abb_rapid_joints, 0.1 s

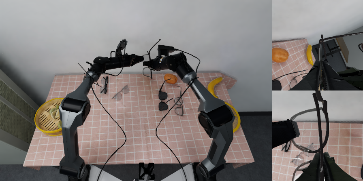R joints 25 107 -106 8 50 17, 468 -58 279, 56 38 -73, 19 -92 -33, 4. L joints -12 121 -106 -86 53 37, 503 -10 297, 37 -91 -20, -41 -35 84, 4. Camera -121 19 923, 56 0 -83, -1 -100 -1
T_ROB_R: MoveAbsJ [24.9,107.0,-105.5,8.1,49.8,17.3], vmax, fine, tool0;
T_ROB_R: g_MoveTo 4.2;
T_ROB_L: MoveAbsJ [-12.3,121.4,-106.3,-85.9,52.8,36.9], vmax, fine, tool0;
T_ROB_L: g_MoveTo 3.8;

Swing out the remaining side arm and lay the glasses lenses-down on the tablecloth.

T_ROB_R: MoveAbsJ [24.6,106.6,-105.4,8.9,49.7,17.0], vmax, fine, tool0;
T_ROB_R: g_MoveTo 1.7;
T_ROB_L: g_MoveTo 0.0;
